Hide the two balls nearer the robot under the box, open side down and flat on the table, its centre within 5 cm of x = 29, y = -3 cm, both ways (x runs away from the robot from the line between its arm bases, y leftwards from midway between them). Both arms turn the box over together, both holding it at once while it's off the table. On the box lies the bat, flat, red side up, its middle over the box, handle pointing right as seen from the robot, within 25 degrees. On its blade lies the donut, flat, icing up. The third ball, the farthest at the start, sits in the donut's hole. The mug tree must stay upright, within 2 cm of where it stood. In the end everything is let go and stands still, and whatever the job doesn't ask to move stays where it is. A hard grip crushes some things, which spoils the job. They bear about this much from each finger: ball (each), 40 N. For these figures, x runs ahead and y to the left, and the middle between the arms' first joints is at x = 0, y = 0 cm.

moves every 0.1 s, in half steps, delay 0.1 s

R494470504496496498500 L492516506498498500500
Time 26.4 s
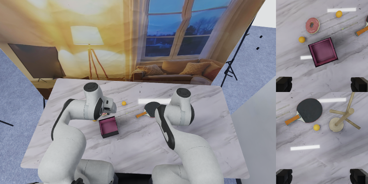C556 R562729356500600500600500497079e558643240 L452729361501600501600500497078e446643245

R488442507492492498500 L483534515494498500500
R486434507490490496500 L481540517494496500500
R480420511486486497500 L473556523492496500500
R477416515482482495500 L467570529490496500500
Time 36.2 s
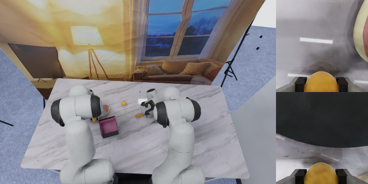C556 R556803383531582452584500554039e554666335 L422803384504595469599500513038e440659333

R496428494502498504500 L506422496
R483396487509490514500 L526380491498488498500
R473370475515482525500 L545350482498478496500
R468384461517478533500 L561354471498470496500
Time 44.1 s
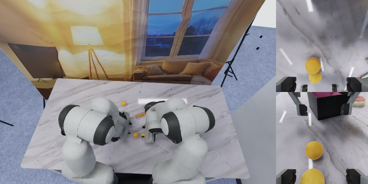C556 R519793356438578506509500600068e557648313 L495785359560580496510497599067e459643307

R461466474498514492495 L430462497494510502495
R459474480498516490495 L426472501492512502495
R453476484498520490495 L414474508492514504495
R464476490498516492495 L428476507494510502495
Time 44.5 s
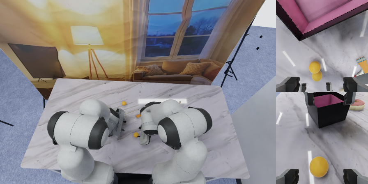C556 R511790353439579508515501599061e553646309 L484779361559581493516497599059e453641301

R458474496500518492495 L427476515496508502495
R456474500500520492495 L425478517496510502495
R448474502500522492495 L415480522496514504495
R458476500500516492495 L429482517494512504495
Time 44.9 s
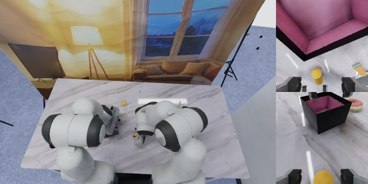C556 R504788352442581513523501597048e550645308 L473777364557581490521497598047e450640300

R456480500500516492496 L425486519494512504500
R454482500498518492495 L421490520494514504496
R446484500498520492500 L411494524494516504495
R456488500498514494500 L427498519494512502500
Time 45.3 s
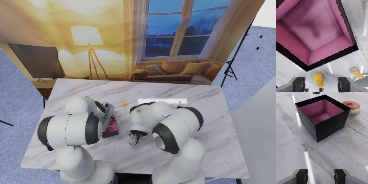C556 R496786353445582517531501595039e546645307 L463775368555583488527497596039e447640301

R454492500498514494500 L421508522494514502505
R454496500498514494500 L417518522494516504500
R452498502498518492500 L407522524492518504500
R462500504498512492500 L423522519492516504500
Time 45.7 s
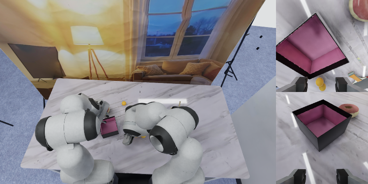C556 R488784352448583521538501593041e543646306 L452773372553583486531496595037e445641303

R468500505498510494500 L421530522492516504500
R476500507498508494500 L425534521492516504500
R482500507500508494500 L425536519492516504500
R484498507500508494500 L429536517492516502500
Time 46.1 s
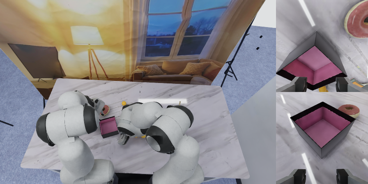C556 R482784352451584523543501590041e539648308 L440776376550585483537497593038e442644310

R488498505500506496500 L444530510492514502500
R494498504 L452528508492512502500
L460524504492510502500
R504498504 L464520502494510502500
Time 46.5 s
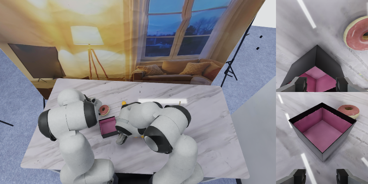C556 R480784352451584524545500590041e538648308 L434779378549585481540497592038e440646315

R504498504 L466518499494510500500
R504496502 L466518499494508500500
R502496502e492498490 L468516499492508500500
Re491498488 L468518499492508502500
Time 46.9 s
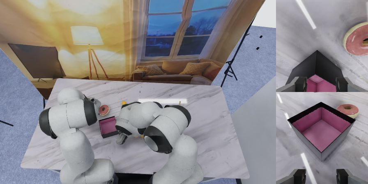C556 R480784353452585524545500589041e538648308 L431781380549585480542497591038e440648317

L468516497492508502500
R498496498 L474514495492508502500
R500494498 L480512493494506500500
R502494502 L484508493494506500500
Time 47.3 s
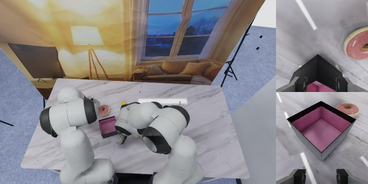C556 R480784352453585524545500589041e537648308 L429782380548585479543498590038e439649319

R504494502 L486508493494506500500
R504494502 L486506493494504500500
R502496500 L486506493492504500500
R502496498 L488506493494504500500
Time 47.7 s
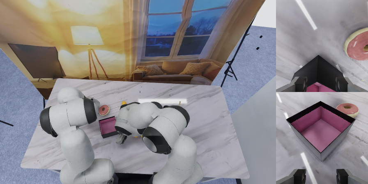C556 R480784353453585524546500589041e536648308 L428783380548585478544498590038e439650320

R502496498 L492506496
R502496498 L498504500
R502494498
R502494498 L504498502
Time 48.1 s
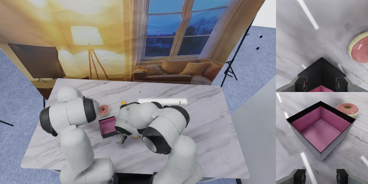C556 R480784353453585524545500589041e536648308 L427783379547585476545500589038e438650320

R502496498 L504498500
R502496498
R504498496
R504500496
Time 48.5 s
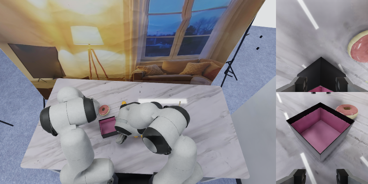C556 R480783353453585524545500589041e537648307 L427784380547585476546500589038e438650321

R504502496
hold
hold
hold
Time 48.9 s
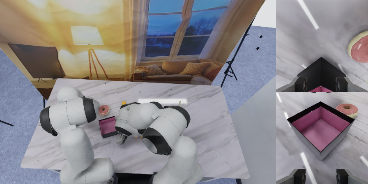C556 R481783353453585524545500589041e537648307 L427784380548585476546500589038e438650321

hold
hold
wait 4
R490522504504500510500 L510520494496500492500
R482544509509500520500 L518542489491500482500
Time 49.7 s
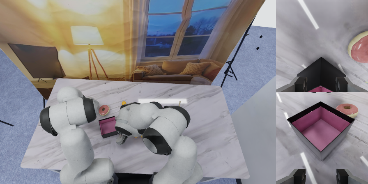C556 R480783353452584524545500589041e536648307 L427784379548584475546500589038e437651322

R476568511513500525500 L525566485487500473500
R474586511515502525500 L530584489485498467500
R482580511511502518500e460544552 L522576501491498472500
R479576515506502510500e456548552 L524568505495498478500
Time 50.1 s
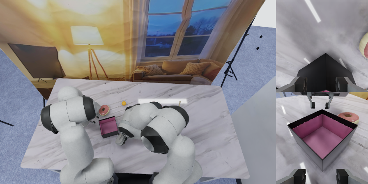C556 R477788354440575529545501590041e535649308 L431789375555578469546503589038e436654325

R473566519 L528554507499500482500
R473550519 L526536509503500486500
R471538523 L524520509505498488500
R473530527504504496500 L522510509506498490500
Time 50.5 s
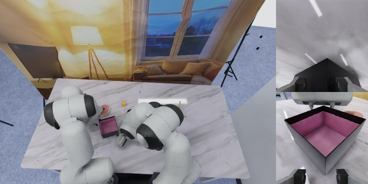C556 R474793354436571529544502590041e531653312 L434796373559573466546505589038e434659331

R475528527504504496500 L520506507506498492500
R477526527504504494500e469526517 L522504503506498492500
R479528525502504494500e467526515 L524502499506496492500
R479528523502504494500 L526500495506496492500
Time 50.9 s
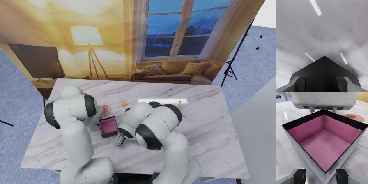C556 R471792356435570530543501590041e530653312 L437796374559573465547504588038e435659331

R477528521500506494500 L526498493506496494500
R477528521498506494500 L526498493506498494500
R473530523498506494500 L532498491508498494500
R469530523498506494500 L534496489508498494500
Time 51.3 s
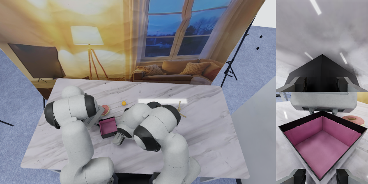C556 R470792357436570531543500590041e528653311 L437796373560572465546504589038e435659331

R471530521498506496500e465530518 L534496491508498494500
R471530521498506496500e465530518 L534498491506498494500
R471530521498506496500 L534498489506498494500
R471528521 L534498489506498494500
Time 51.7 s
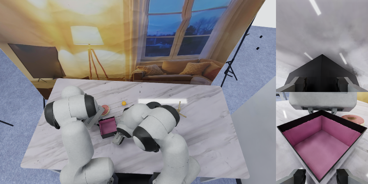C556 R470792357437571531544500590042e527654311 L437796373560573466546504589039e435659331

R471528521 L534498489506498494500
R471528521 L536498488506498494500
R471528521 L536498488506498494500
R471528521 L536498488506498494500
R475494521504504506500 L538464488501498486500
R477460521507502514500 L541428486497498476500
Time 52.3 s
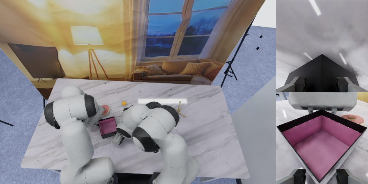C556 R470792357437571531544500590042e527653310 L437796373560573467546503589039e435658330

R495428518513498527500 L559398481490494462500
R513396515520494541500 L577376475484490453500
R535388514524490551500 L599386468482486447500
R555388512526488555500 L615406465480482445500
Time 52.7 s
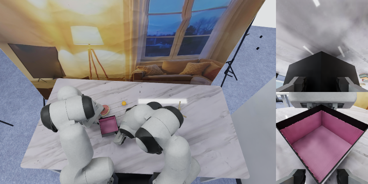C556 R472787357430564532542501591042e532650307 L440784372569563465544502590040e434655326

R566402509526486555500 L626432462480480447500
R570414505524486553500 L630450458480478447500
R544438508518490537500 L605468467486484461500
R540444508518488535500 L603466469486482459500
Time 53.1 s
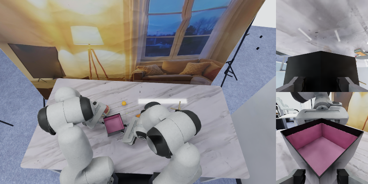C556 R484775356414541531535503594042e543644302 L452773368584542466537501593041e434652323

R540444510520486537500 L603460469488482456500
R527452515519488531500 L589466476490484462500
R537452514519488533500 L599464476492482460500
R543454512522486535500 L607460475492482456500
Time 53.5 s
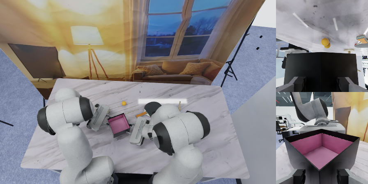C556 R493769354407524528530505595043e549643303 L461768365592526469531503595041e433652323

R531462515519488529500 L593466480496484462500
R529472513517490527500 L591470480498484464500
R523482511517490523500 L585472480499486466500
R509494514475492527500 L571476485461484480500
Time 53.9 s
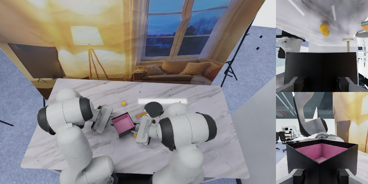C556 R502761354403507524525505597043e554644304 L470764362596511474526504597041e434652323

R499508514435496527500 L560484489426486497500
R487520517401496526500 L548492496394490511500
R481520519385496527500 L542494500381492517500
R479520519381496529500 L540494504375492520500
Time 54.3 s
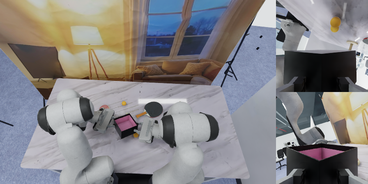C556 R505759353403501523522541589043e556644306 L473762360597504476520540590041e434652323

R477520517379494529500 L540498504373492522500
R477520517377494529500 L540500506373492522500
R477520517377494529500 L538502506373492524500
R475518515377494529500 L538502508373492524500
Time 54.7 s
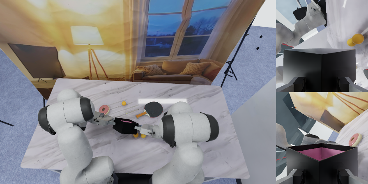C556 R505759353403501524509593535043e556644306 L473761359597502476508593537041e434652323

R475518515377494529500 L538504508373492526500
R475516515377494529500 L538506508373492526500
R475514517377494529500 L538508508373492526500
R475512517377494529500 L538508506373494526500
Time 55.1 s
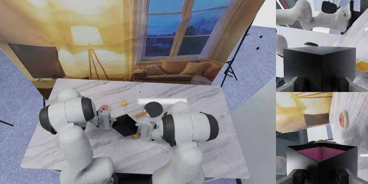C556 R505760353403501524495597477043e556644307 L473761360597501477494597479041e435652323

R475512519379494529500 L538508504373494526500
R477512521379496529500 L540506504373496526500
R477512521379496529500 L540506504373496524500
R477512523379496529500 L542506504373496524500
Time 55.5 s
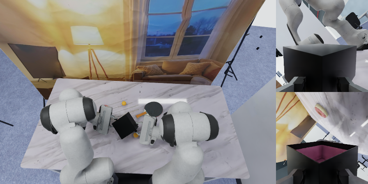C556 R505760353403501523482559421043e556644307 L473761360597502477481560422041e436652323

R477512523377496529500 L542504504373494524500
R495524520414494510500 L558516499415490524500
R513534517452492490500 L574526495455486524500
R535548514479486471500 L592540488487482531500
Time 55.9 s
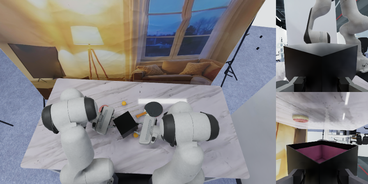C556 R506761353403502523477504403043e557644307 L473762360597504478477505403041e438652323

R549552512490482460500 L605544481502480538500
R554550510496480456500 L609540477508480544500
R552544510500480456500 L607530475508482542500
R532528509503482468500 L589512480507486532500
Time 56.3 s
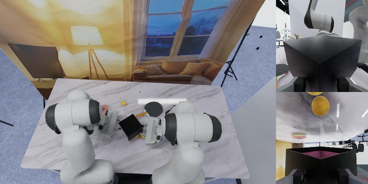C556 R516769352404522516483497401043e559644306 L483771358596522484484499401041e444649320

R522520509503484472500 L579506480505486526500
R514518509503486476500 L573504483505488522500
R512518509503486476500 L571506485505488520500
R508516510503486480500 L569504487503490516500
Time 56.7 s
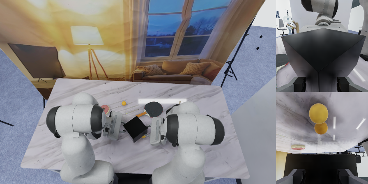C556 R524774351408538510489498401043e560643304 L490776355591540491491499400041e449645313

R501510512503488484500 L562498489502494510500
R497506512503490488500 L558496491502494508500
R493504512504490490500 L556494494502494506500
R495504512504490490500 L556494494502494506500
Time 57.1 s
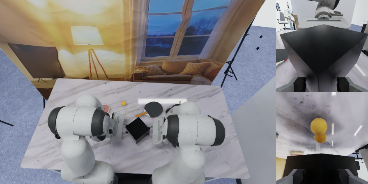C556 R527776351410544507491498400043e560643304 L493778354589545493493499400041e451644311

R495504512504490490500 L558494493502494506500
R495504512504490490500 L558494493502494506500
R491502512504490492500 L554490494502496504500
R485498513504492494500 L548488496
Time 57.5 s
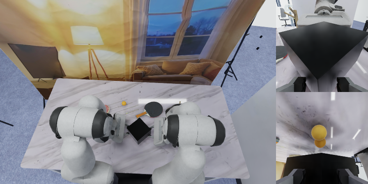C556 R530778350413549505493498400043e560643304 L495780353586550495495499400041e453644310

R481494515504494496500 L544484498
R479492515504494498500 L542482498
R479492515504494498500 L542484498
R477494513504494498500 L542484498
R477494513504494498500 L542484498
R477494513504494500500 L542484498
R477494513504494500500 L542484498
R479524513504494500500 L542508498
R481554513504494500500 L544534498
R481562515504494500500 L544540498
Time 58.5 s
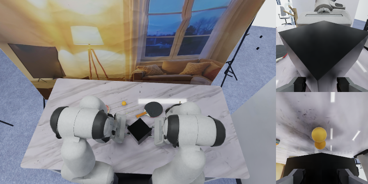C556 R531779350413550505493498400043e560643304 L496780353586551496496499400041e453644310

R481590515504494500500 L544562500
R481612519504494500500 L544576506
R479598523506496502500 L542564510
R477590525506496502500 L541562514
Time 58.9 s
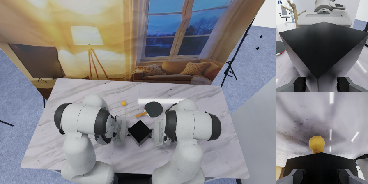C556 R531786349414551504494498400043e560646311 L497786351586551496497498400041e454647315

R475578527506498504500 L541556514
R473568527506498504500 L539552514506500496500
R473562525508498504500 L539550512506500496500
R473548523508498504500 L537538512506500496500
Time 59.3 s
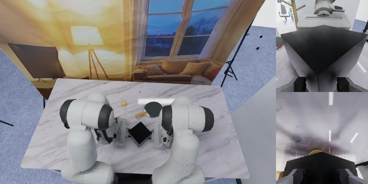C556 R532794349414552502495497400043e558652320 L497792352586551496497497400041e456651322

R473538523508498504500 L536528510506502496500
R483524521508500504500 L525518511506502496500
R495514520508500506500 L510510510506502496500
R505510520508500506500 L498506510506500496500
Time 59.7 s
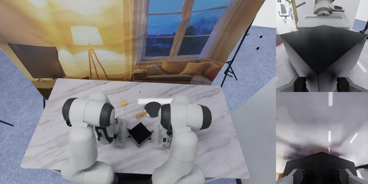C556 R532797349415552502496496400043e558654323 L497795352586551496497497400041e456653325

R515506517508500506500 L486502511506500496500
R529504517508500504517 L474500509506502496519
R541504516508498502517 L462498510506502496519
R553474518508500498510 L452468512508500498512
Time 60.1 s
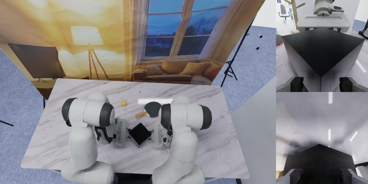C556 R532795349413550501496496400055e558654323 L496794352586551495496497400055e455653325

R557442522510500498500 L449438514508500498500
R536406538511494487500 L455408522520504495500
R510380552515488477500 L463386524530508495500
R481390565517482467495 L477392525538512494500
